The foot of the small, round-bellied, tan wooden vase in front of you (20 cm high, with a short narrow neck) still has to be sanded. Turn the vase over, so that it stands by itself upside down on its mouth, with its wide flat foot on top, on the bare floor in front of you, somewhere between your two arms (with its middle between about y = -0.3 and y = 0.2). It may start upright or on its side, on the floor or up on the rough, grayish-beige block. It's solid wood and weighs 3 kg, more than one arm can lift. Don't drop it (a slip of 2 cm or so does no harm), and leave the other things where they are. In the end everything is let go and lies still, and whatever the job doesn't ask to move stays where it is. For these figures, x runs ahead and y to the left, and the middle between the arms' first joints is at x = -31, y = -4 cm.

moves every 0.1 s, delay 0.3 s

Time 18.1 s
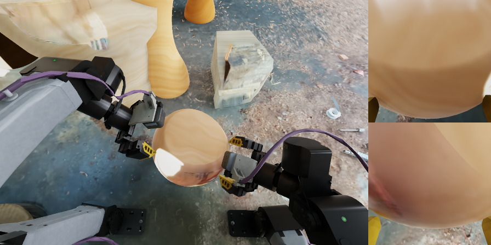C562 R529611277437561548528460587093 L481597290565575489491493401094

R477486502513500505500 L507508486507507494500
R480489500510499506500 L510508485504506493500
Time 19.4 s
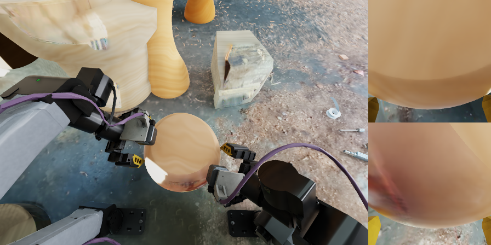C562 R524611273444561555523448582094 L474603287556583497488505401094

R526476497505509504500 L475479497498480493500
R521478496504508504500 L481476496498480493500
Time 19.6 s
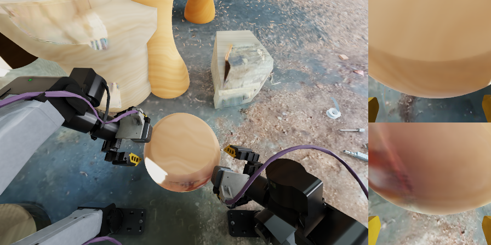C562 R527611273445562555526450583094 L470602289557582500495504400094

R518479495504508504500 L484474496499478493500
R516478496504509503500 L487473495498477493500
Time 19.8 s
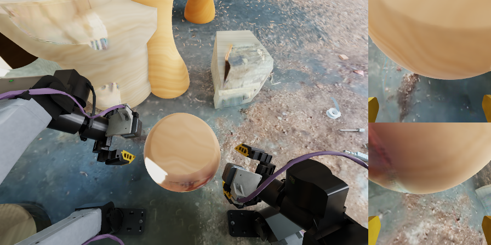C562 R533608273447561560534451580094 L465601290559581505506502400094

R514479496503509503500 L488473495498476493500
R510483496502507502500 L491475495497479493500
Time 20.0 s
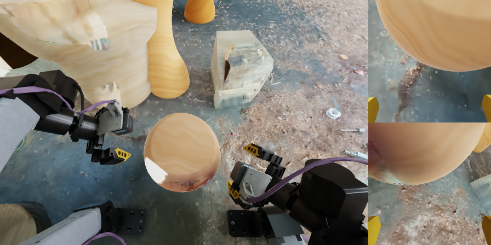C562 R537605272450559563541452578094 L461599291560579510516500401094

R509488498501507502500 L494478495497482494500
R503494498 L498483495498487496500
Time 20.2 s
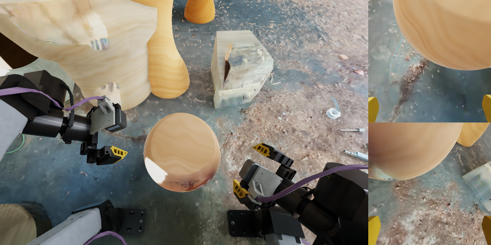C562 R540602272453557567548453574094 L458597291561578516526499403094

R501496498 L500487494499491497500
R503497500 L500489494500494498500
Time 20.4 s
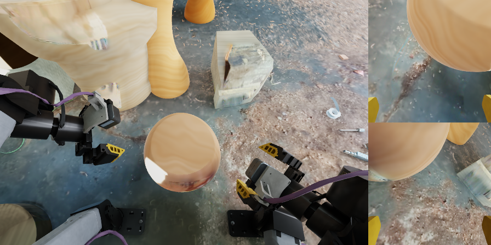C562 R542599272455556570553454571094 L456594291561576521535497406094

R505497502501502497500 L500490495501495499500
R506498503501502497500 L500490495501496499500
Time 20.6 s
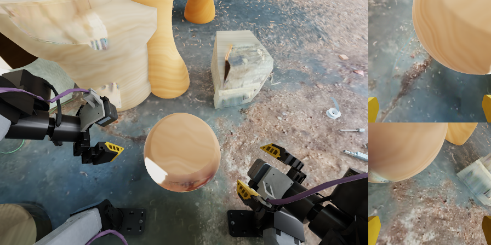C562 R541599271454555570554455571094 L456593292561576522539495408094

R506498503501503497500 L500490495502496499500
R506499503501503497500 L500491496502497499500
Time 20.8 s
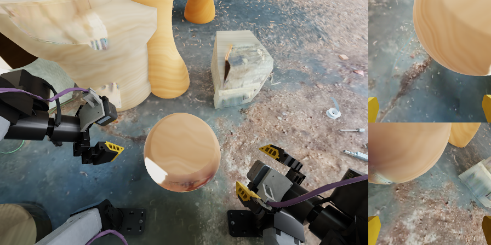C562 R541598271453555569553455572094 L456593291562576522541494409094

R505499503501503498500 L500494497
R505500503501502498500 L500497499
